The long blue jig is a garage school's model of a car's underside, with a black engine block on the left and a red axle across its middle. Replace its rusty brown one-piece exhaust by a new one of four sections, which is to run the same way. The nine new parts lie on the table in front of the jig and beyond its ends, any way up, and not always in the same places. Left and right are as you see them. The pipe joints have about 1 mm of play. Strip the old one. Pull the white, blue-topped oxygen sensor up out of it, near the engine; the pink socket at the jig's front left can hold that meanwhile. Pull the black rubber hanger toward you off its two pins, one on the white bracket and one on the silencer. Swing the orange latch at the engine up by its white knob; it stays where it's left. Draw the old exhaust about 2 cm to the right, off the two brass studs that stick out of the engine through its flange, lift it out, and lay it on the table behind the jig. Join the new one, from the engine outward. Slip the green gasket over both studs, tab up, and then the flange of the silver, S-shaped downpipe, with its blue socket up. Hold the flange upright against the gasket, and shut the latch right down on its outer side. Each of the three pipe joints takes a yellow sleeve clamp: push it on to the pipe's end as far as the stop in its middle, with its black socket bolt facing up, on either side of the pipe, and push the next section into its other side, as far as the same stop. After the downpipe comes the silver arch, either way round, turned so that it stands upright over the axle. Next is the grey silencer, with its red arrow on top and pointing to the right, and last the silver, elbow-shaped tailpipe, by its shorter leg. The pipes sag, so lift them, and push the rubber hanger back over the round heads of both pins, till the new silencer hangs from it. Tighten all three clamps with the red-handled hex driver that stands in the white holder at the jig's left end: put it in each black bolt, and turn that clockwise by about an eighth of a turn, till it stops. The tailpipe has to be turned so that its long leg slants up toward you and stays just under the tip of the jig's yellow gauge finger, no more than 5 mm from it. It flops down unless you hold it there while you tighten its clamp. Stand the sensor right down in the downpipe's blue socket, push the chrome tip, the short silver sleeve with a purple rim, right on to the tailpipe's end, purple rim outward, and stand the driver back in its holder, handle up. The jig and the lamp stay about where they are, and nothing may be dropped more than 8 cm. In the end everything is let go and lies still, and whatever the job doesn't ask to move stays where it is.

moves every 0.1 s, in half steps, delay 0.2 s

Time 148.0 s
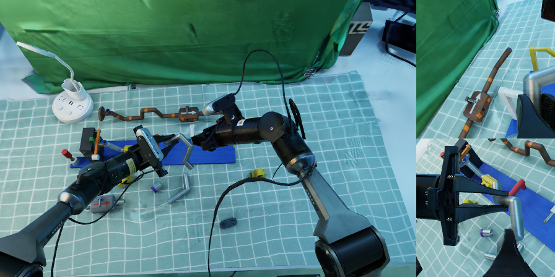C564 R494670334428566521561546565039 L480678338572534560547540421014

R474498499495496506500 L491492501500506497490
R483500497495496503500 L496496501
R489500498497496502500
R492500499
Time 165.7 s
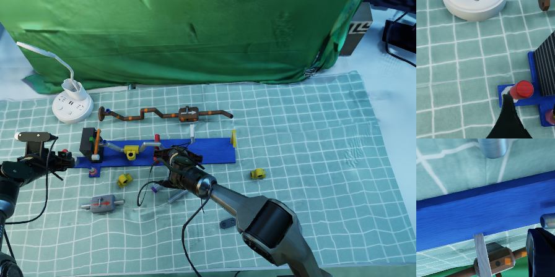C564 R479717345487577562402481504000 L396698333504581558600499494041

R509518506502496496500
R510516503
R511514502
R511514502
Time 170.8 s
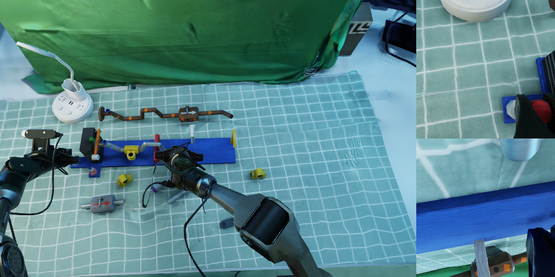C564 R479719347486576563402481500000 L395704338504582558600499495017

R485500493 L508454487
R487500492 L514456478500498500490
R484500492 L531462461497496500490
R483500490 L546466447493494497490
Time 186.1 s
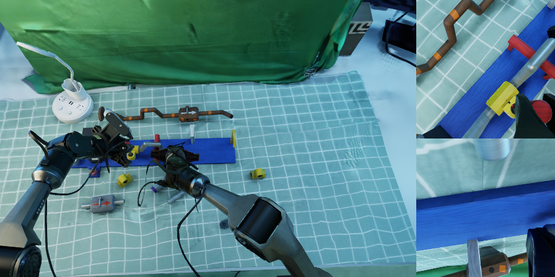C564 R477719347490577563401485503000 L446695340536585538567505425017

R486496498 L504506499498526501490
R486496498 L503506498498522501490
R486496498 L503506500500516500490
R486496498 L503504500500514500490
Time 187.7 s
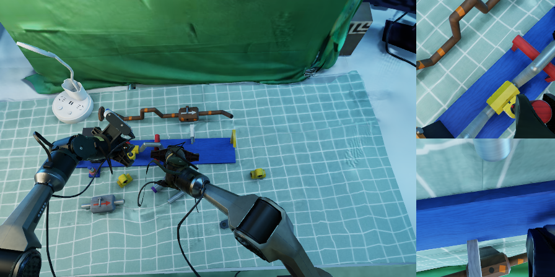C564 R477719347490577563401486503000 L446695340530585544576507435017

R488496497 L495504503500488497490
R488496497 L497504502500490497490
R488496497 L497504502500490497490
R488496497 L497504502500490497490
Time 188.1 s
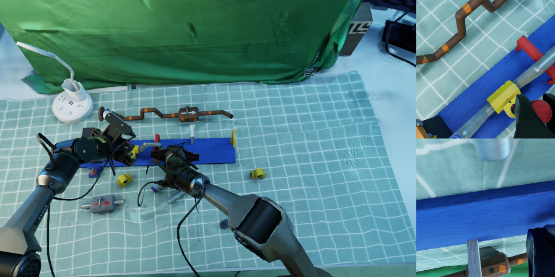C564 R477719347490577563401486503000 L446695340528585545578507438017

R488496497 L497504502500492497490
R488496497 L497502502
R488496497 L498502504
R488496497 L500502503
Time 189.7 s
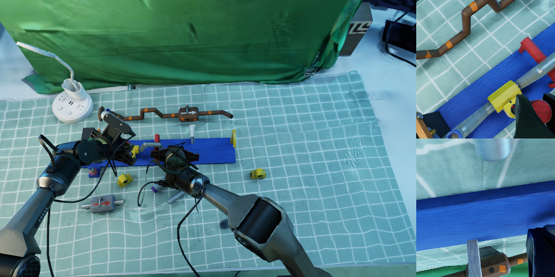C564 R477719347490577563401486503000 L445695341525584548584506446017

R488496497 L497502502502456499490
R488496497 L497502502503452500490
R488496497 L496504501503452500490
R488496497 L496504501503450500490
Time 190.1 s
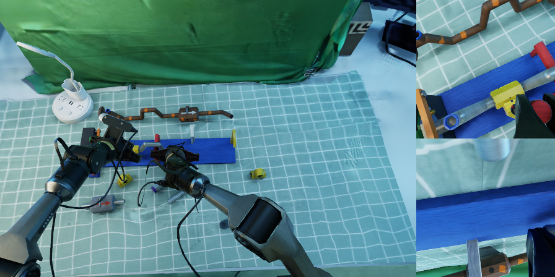C564 R477719347490577563401485503000 L445695341512583554594507468017

R488496497 L496504501503452500490
R488496497 L493504500503450500490
R488496497 L491504501502448499490
R488496497 L491504501500450500490
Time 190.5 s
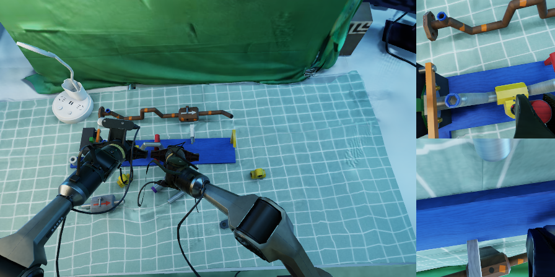C564 R477719347490577563401485503000 L444695341497582558600508494017

R488496497 L493502500501454502490
R488496497 L494496499501464502490
R488496497 L494496499501472502490
R488496497 L494496499500484503490
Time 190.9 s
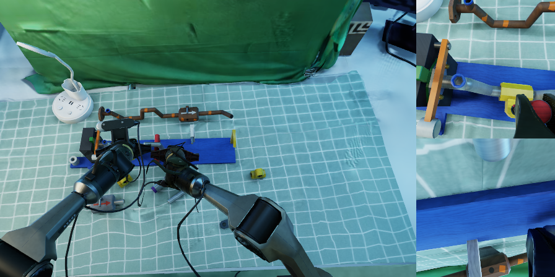C564 R477719347490577563401485503000 L443696340483581556598507519017

R488496497 L496496498500492503490
R488496497 L497496500498502504490
R488496497 L497496500498508504490
R488496497 L497496500498522504490
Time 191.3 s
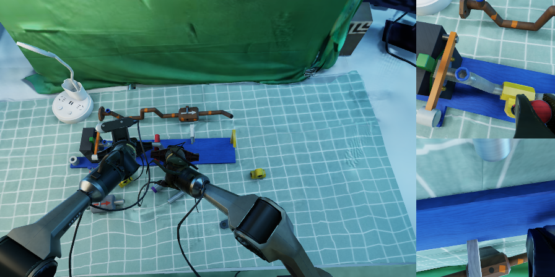C564 R477719347490577563401485503000 L443696340481581556597506524017

R488496497 L500496500498534504490
R488496497 L502496499497542502490
R488496497 L503496500497548502490
R488496497 L503496500497550502490
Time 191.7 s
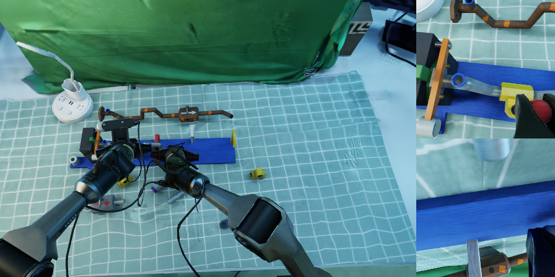C564 R477719347490577563401485503000 L444696341488581557599507509017

R488496497 L503494500498552504490
R488496497 L503496500498554504490
R488496497 L503496500498554504490
R488496497 L503496498498554504490
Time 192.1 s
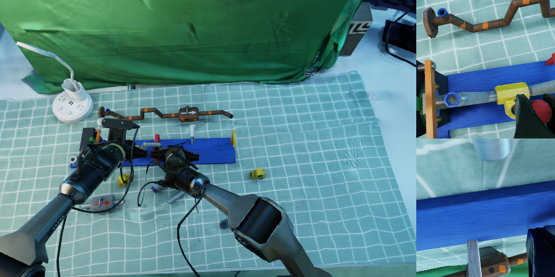C564 R477719347490577563401486503000 L444696341504583556598507482017

R488496497 L505498497498556504490
R488496497 L505498497498556504490
R488496497 L505498497496556505490
R488496497 L506498498496550505490
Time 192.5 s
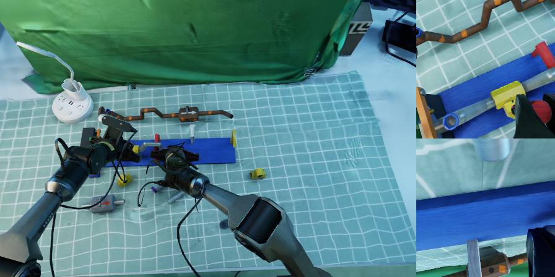C564 R477719347490577563401486503000 L445696341520583552590506456017

R488496497 L505498497496546505490
R488496497 L505498497498536504490
R488496497 L503498498500528503490
R488496497 L503498498500520503490
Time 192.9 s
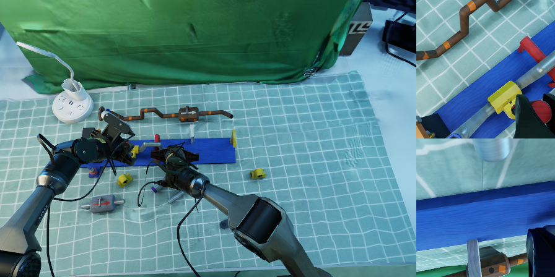C564 R477719347490577563401486503000 L446696341530584545578505438017

R488496497 L503498498500514503490
R488496497 L502498499500510503490
R488496497 L502498499500510503490
R488496497 L502496499500510503490
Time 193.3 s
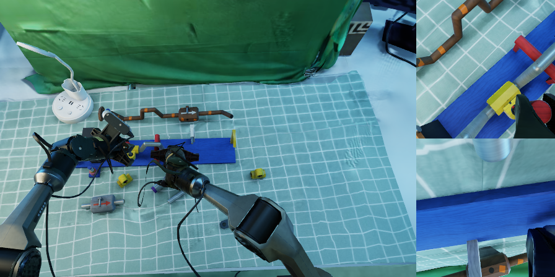C564 R477719347490577563401486503000 L446696341532584543575505434017

R488496497 L502496499500508503490
R488496497
R488496497
R488496497
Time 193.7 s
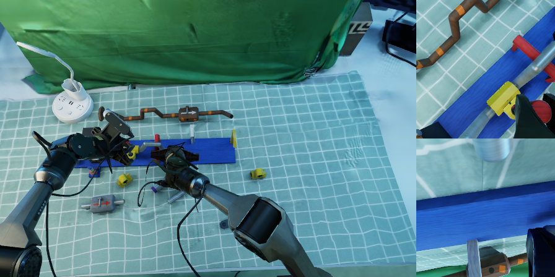C564 R477720347490577563401486503000 L446696341533585542573505432017

R488496497
R488496497
R488496497
R488496497
R488496497 L500498500500506500490
R488496497 L502498499500512500490
R488496497 L502498499500518500490
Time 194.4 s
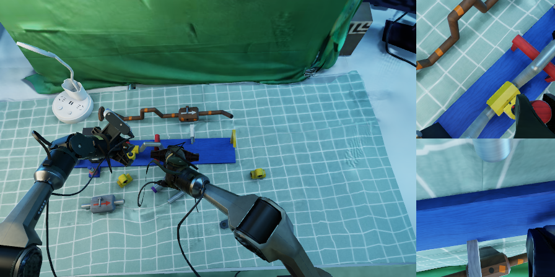C564 R477720347490577563401486503000 L446696341533585541572505431017

R488496497 L502498499499520498490
R488496497 L502498499499514498490
R488496497 L502498499500508500490
R488496497
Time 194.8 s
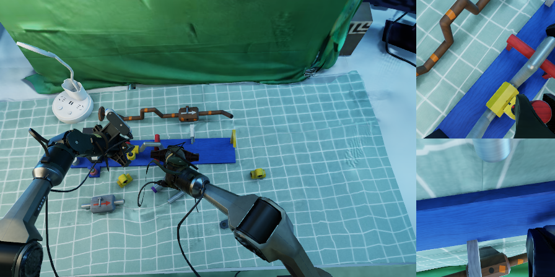C564 R477720347490577563401486503000 L446696340537585537565505424017

R488496497
R488496497 L500498500502492499490
R488496497 L501496502502486499490
R488496497 L498498501503472498490
R488496497 L497498502503460498490
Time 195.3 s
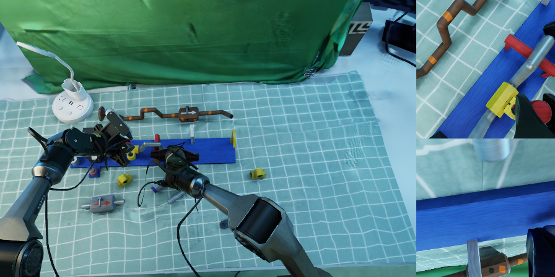C564 R477720347490577563401486503000 L446696340537586537565505424017

R488496497 L498496504505460497490
R488496497 L497496502503466498490
R488496497 L497498502503478498490
R488496497 L497498502502484496490
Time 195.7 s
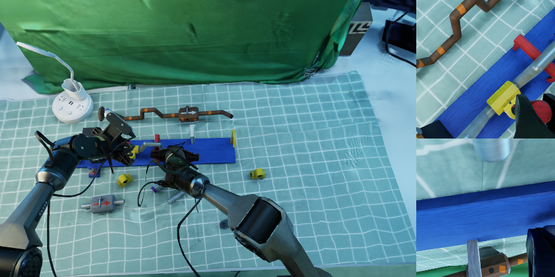C564 R477720347490577563401486503000 L446696341528585544577507437017

R488496497 L497498500502490496490
R488496497 L497498500502492496490
R488496497 L497498500502492496490
R488496497 L498498501500494497490
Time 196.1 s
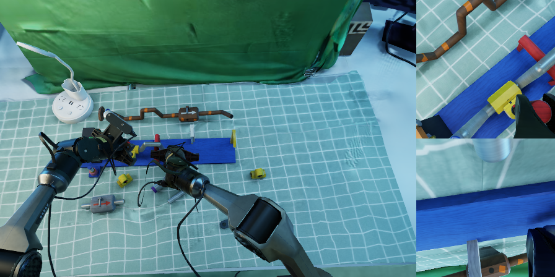C564 R477720347490577563401486503000 L446696341527585545579507439017

R488496497 L498498501500494497490
R488496497
R488496497
R488496497
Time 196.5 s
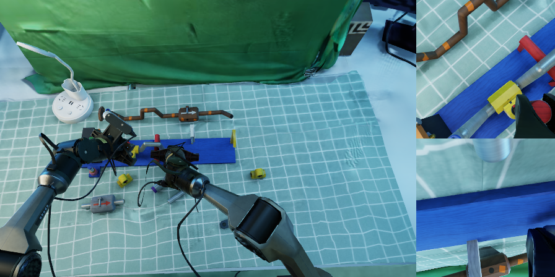C564 R477720347490577563401486503000 L446696341527585546580506440017

R488496497
R488496497
R488496497
R488496497 L500498500500504500490
R488496497 L500498500500508500490
R488496497 L502500499498516501490
R488496497 L502500499497524500490
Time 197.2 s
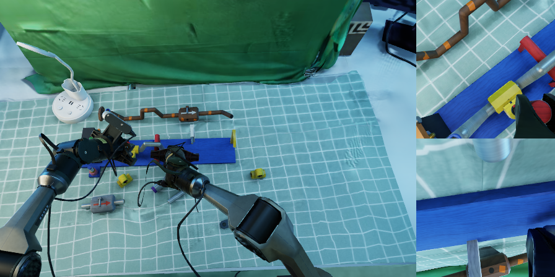C564 R477720347490577563401486503000 L446696341527585546580507440017

R488496497 L502500499496530501490
R488496497 L502502499496534501490
R488496497 L502504499496534501490
R488496497 L502504499496534501490
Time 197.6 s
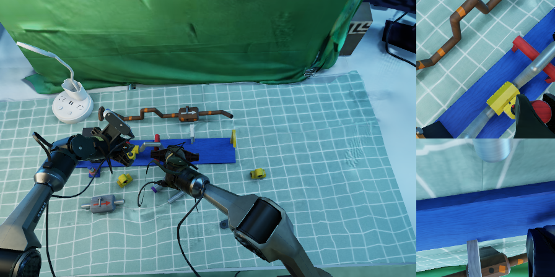C564 R477720347490577563401486503000 L446695340534585540569506428017

R488496497 L502504499497528500490
R488496497 L502504499498524501490
R488496497 L502504499498518501490
R488496497 L502504499500514503490
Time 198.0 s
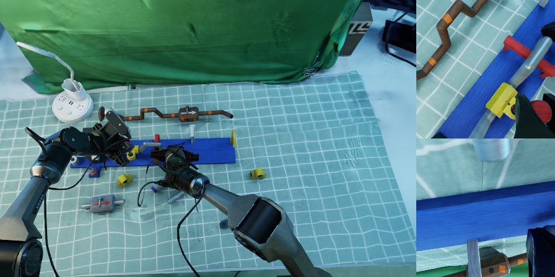C564 R477720347490577563401486503000 L446695340539585535562504422017

R488496497 L502504499500512503490
R488496497 L502504499500510503490
R488496497 L502504499501504502490
R488496497 L502504499501498502490
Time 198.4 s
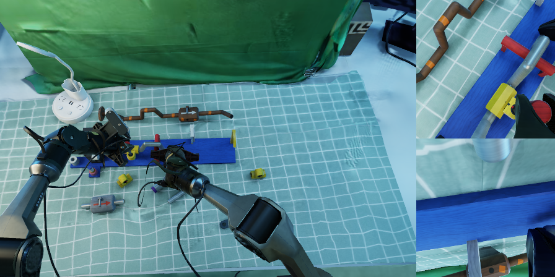C564 R477720347490577563401486503000 L446695340540585534560504420017

R488496497 L501504502501482502490
R488496497 L500504503503468500490
R488496497 L498502504503458500490
R488496497 L496502505503452498490
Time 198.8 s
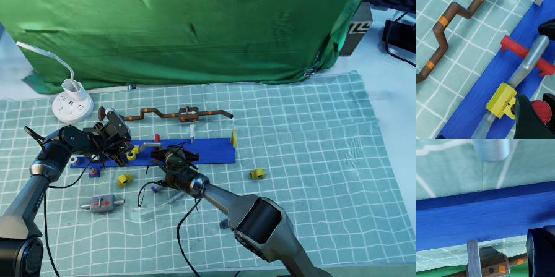C564 R477720347490577563401486503000 L446695340537585536563505423017

R488496497 L495502503503460498490
R488496497 L495502503503468498490
R488496497 L497502502502480499490
R488496497 L497498502500488497490
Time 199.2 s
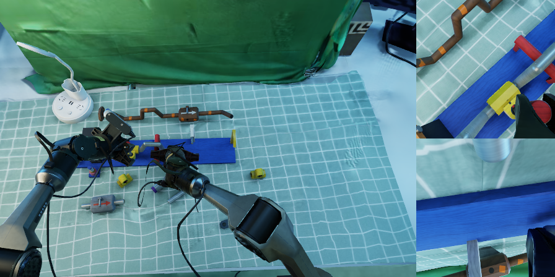C564 R477720347490577563401486503000 L446696341528585544578507438017

R488496497 L498498501500492497490
R488496497 L498498501502494499490
R488496497 L498498501502494499490
R488496497
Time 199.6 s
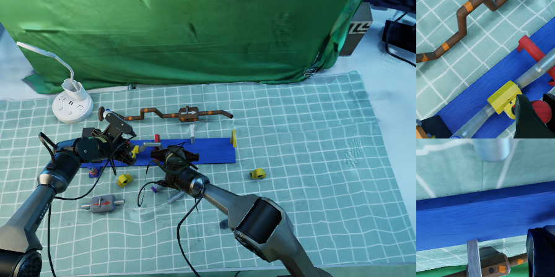C564 R477720347490577563401486503000 L446696341528585545579506439017

R488496497
R488496497
R488496497
R488496497
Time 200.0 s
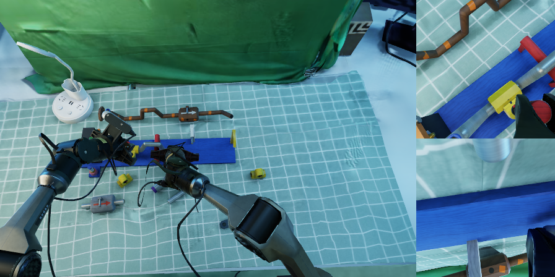C564 R477720347490577563401486503000 L446696341527585546581506441017

R488496497
R488496497
R488496497
R488496497 L500498500
R488496497
R488496497 L500496500
R488496497 L498494501
R488496497 L500490500
R488496497 L500486500
R488496497 L503480500
R488496497 L503476500
R488496497 L504470499
R488496497 L504468499
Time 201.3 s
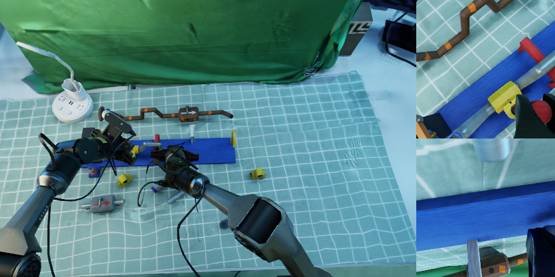C564 R477720347490577563401486503000 L446694341527585546581506442017

R488496497 L505476494
R488496497 L506488488490500497490
R488496497 L507498485490500497490
R488496497 L507502485490502497490
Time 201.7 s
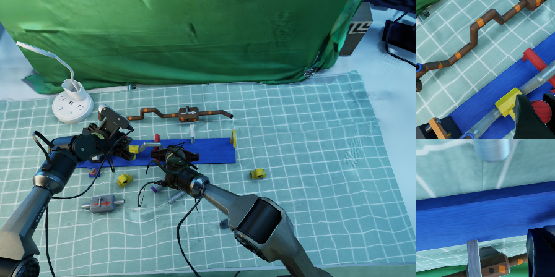C564 R477720347490577563401486503000 L445689343526583550581510442017

R488496497 L507506485492502499490
R488496497 L505508487492502499490
R488496497 L506506488492502499490
R488496497 L506506488492502499490
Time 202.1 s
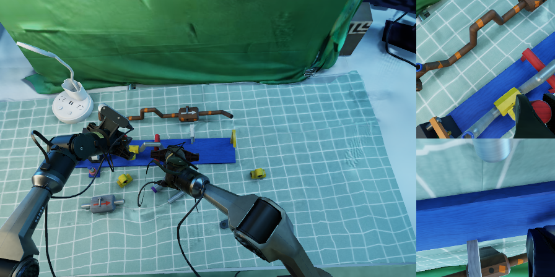C564 R477720347490577563401486503000 L445688343526583549581510442017

R488496497 L505506489493500497490
R488496497 L504506492
R488496497 L505504497
R488496497 L503504498
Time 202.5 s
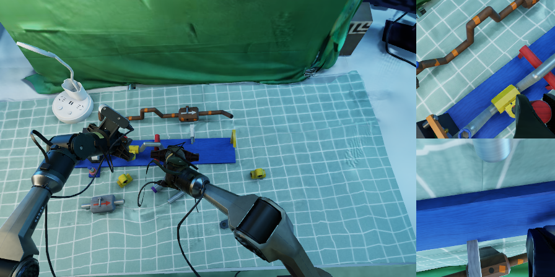C564 R477720347490577563401486503000 L445688341526584547580508441017

R488496497 L503502498
R488496497
R488496497
R488496497
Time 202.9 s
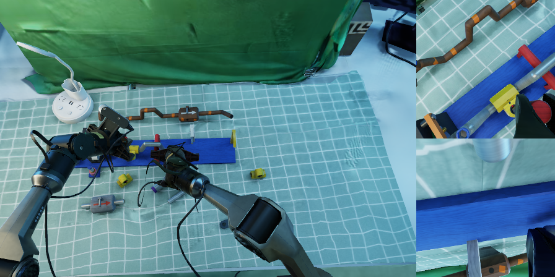C564 R477720347490577563401486503000 L446689341527584547581507441017

R493496500 L491500487500496500490
R498496501502498503500 L479498474502490499490
R507498503 L454492442505476497490
R517500503501500502500 L431482421508464494490
R521498502499502506500 L411476404511454495490
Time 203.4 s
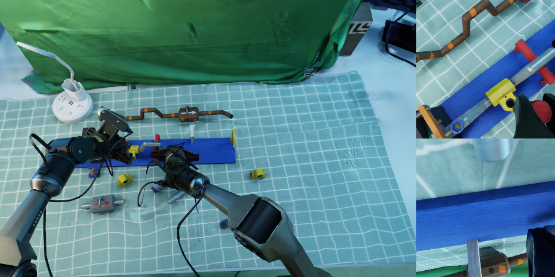C564 R477720347490577563401485502000 L444689336526585546583505445017

R526494501496506508500 L403474395511450495490
R519478496491512521500 L405474396511450495490
R514464492489520533500 L410476399509452496490
R503450488484526546500 L419480408508458497490
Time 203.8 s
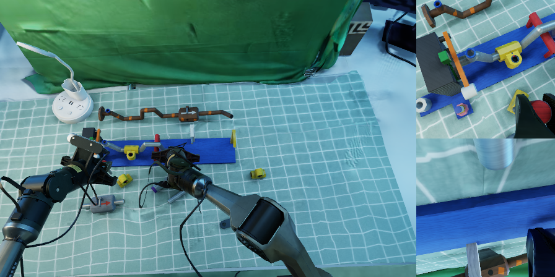C564 R477720346486577562402481502000 L430685318516581556595503469017

R494440485481530556500 L427486412505462497490
R484434482479532564500 L438490424503468498490
R474430477477532568500 L448492434503472498490
R475434479477532568500 L459494450503478498490
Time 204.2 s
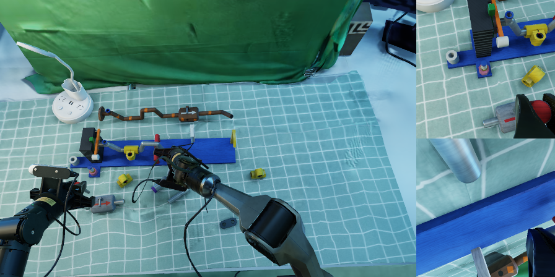C564 R475714342474579556411458519000 L418681303505578562600502491017

R506458484469538557500 L469496461502484499490
R522480486462542550514 L479498474500492500490
R523488488458542548505 L486500483500496500490
R521490488458542548500 L491500491
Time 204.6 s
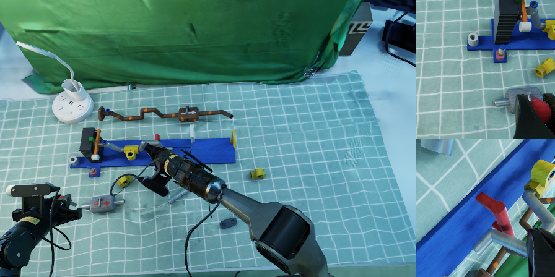C564 R462702335449569552439429534003 L413679296499577563600499503017

R517490486458542548500 L497502495
R515494487457542546509 L496502498
R511500485455542544509 L496502498
R510506483455542544511 L496502498
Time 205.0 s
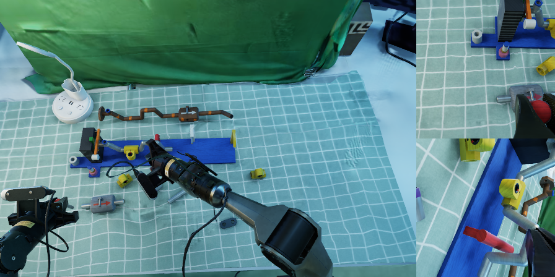C564 R458698331439561550471423558004 L412679295499577563600499504017

R510510483454542543506
R507518483452544542509
R506522484452544542507
R504530485452546539510
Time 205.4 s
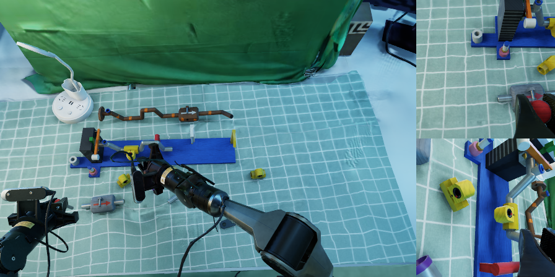C564 R453696326432553551505434575017 L412680294499577563600499503017

R501540484451546538507
R500556483450548533509
R497564482450548533507
R497568482451546531509
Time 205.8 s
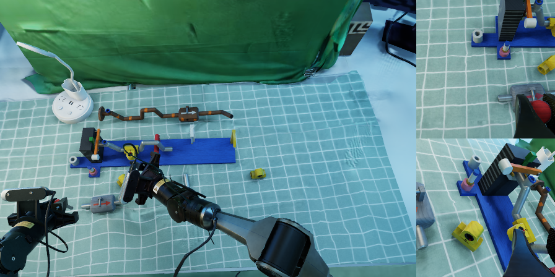C564 R447697320433546558544461581030 L411680294499577563600499503017

R495564486453546531506
R494556492461540525507
R496552498466536522505
R502548503473526514500
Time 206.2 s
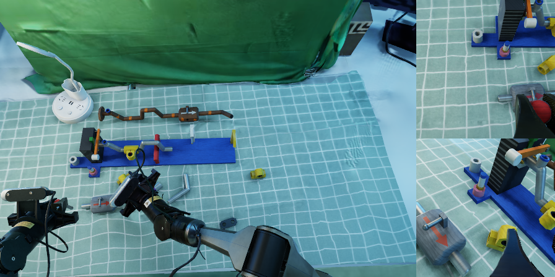C564 R443704315439546564565484574039 L411680294499577563600499503017

R506544508478520511500
R508534511483512507500
R509528513485508503500
R512522516488504501500
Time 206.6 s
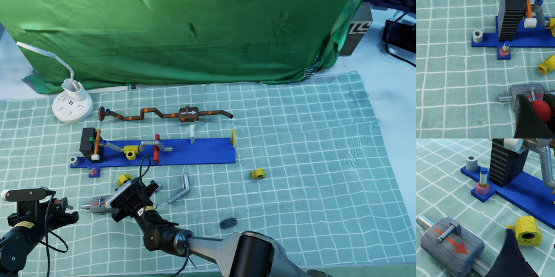C564 R441709313443547568575496566041 L411680294499577563600499503017

R513518518492502499500
R513518518493500497500
R514518517492498496500
R513518515490498497500
